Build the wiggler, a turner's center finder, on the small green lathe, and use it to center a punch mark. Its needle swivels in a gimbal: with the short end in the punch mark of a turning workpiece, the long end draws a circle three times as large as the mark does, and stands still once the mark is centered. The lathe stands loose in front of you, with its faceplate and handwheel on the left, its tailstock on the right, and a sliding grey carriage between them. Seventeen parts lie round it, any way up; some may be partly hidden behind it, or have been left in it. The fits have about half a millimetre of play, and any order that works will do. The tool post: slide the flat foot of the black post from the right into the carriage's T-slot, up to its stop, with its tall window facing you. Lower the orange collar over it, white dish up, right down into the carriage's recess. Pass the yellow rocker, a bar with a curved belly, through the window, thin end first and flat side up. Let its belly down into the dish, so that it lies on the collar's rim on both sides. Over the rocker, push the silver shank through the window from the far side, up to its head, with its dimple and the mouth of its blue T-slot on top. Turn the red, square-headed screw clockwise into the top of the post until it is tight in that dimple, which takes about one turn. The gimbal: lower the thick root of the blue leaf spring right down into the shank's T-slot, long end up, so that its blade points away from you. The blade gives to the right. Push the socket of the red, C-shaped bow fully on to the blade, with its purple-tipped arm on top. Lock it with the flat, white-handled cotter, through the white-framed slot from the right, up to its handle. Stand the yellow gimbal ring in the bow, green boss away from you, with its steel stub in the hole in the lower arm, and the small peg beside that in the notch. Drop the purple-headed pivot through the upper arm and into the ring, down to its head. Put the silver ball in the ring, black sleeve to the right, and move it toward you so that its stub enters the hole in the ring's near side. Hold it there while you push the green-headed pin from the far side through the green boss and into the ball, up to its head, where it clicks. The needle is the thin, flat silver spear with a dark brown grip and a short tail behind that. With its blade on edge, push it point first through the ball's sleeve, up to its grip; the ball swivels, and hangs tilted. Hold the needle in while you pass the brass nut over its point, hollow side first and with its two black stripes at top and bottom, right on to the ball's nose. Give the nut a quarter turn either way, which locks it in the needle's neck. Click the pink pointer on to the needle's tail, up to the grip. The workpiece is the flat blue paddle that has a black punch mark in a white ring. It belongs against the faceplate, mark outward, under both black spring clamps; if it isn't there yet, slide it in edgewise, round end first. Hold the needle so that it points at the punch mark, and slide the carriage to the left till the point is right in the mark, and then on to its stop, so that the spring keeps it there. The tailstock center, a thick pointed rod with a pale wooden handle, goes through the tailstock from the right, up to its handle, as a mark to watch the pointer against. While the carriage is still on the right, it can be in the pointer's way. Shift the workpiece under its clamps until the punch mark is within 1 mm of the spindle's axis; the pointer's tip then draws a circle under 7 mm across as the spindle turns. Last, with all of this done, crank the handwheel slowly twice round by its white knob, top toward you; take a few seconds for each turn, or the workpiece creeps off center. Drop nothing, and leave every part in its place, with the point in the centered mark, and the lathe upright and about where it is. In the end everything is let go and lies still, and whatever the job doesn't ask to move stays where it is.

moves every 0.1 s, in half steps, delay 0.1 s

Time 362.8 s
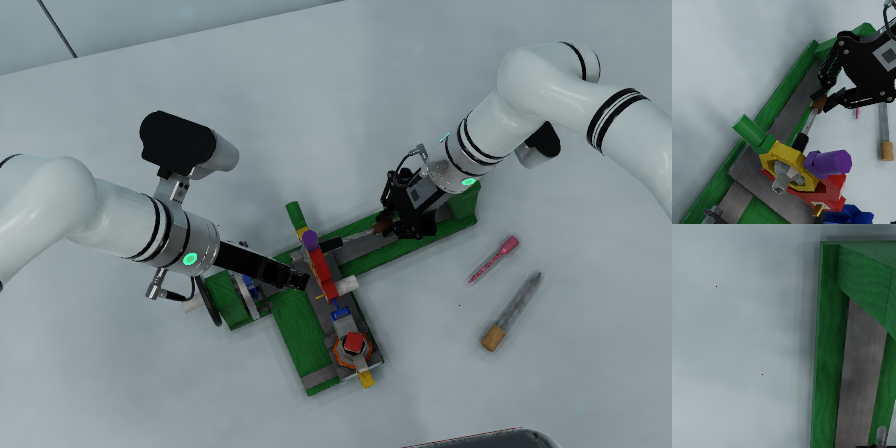C574 R511751322458589484538501407013e574655297 L485724300555583497574449456025e415638257

R490498496
R490498496502500498490
R492498499
R492498499
R492498499
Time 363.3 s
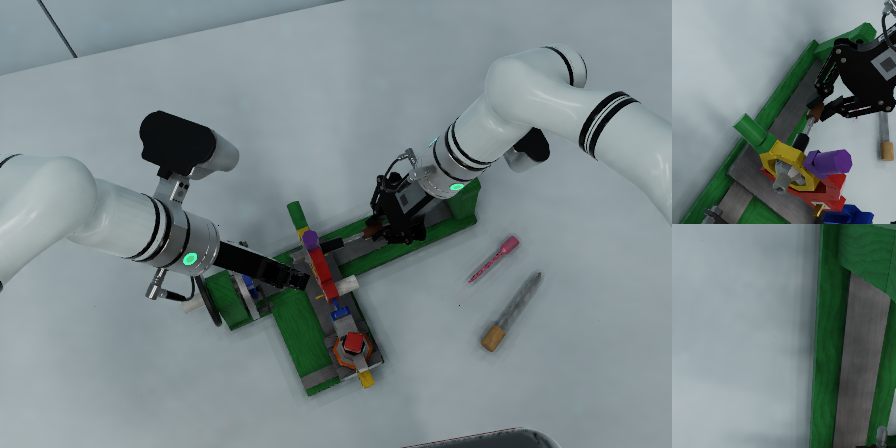C574 R508750320458590484538501408013e574655297 L485724300555583497574449456025e415638257

R494498499
hold
hold
hold
L474498496503486507506
L448496494508474513506
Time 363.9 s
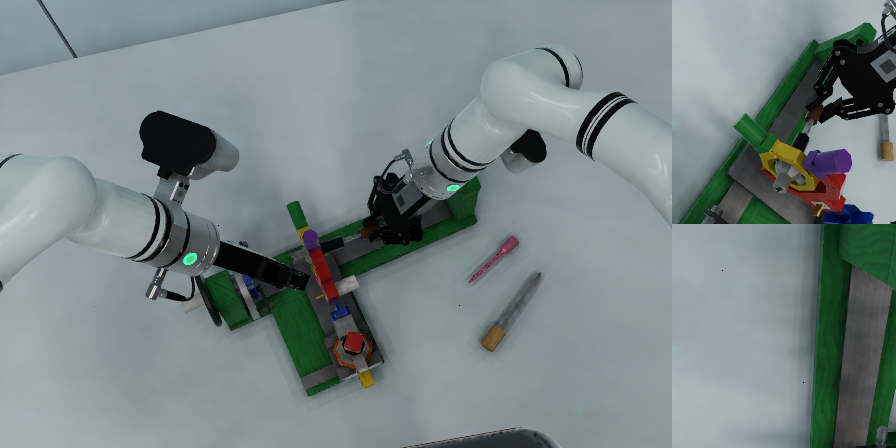C574 R507750320459590484538501408013e574655297 L484723300554584500577450459026e413636255

L428500495511470518500
L428502497511470518500
L427504498511470518500
L429506503511470518500
L428510507511472518500
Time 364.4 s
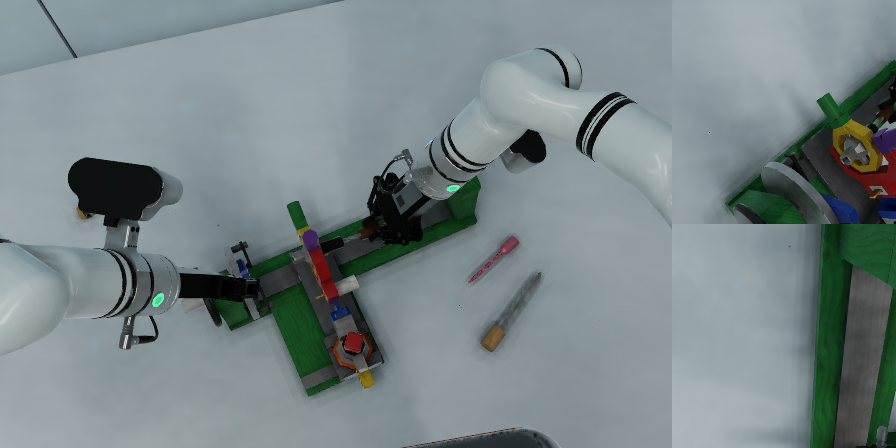C574 R507750320459590484538502408013e574655297 L467724298537590521592466481030e404627245

L430514509513474518500e490468484
L431520513511474518500e494486489
L434520518511476518500
L460516510506486511500
L466524509505488509500
